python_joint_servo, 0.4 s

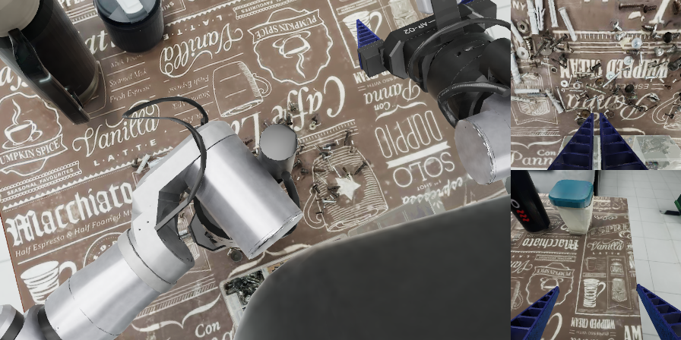R joints 3 -10 0 -121 -13 56 -94, 439 -237 128, 82 9 -57, 13 -99 3, 103. L joints -33 16 -51 -103 30 103 17, 231 26 26, 0 0 -100, 11 -99 0, 10. Camera 142 35 896, 18 -5 -98, -27 -96 0
right.servo_j([0.045, -0.172, 0.006, -2.116, -0.220, 0.969, -1.645])
right.gripper.move(0.103)
left.servo_j([-0.580, 0.285, -0.888, -1.795, 0.523, 1.798, 0.302])
left.gripper.move(0.010)

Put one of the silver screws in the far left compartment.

left.servo_j([-0.615, 0.303, -0.921, -1.782, 0.565, 1.773, 0.263])
left.gripper.move(0.009)
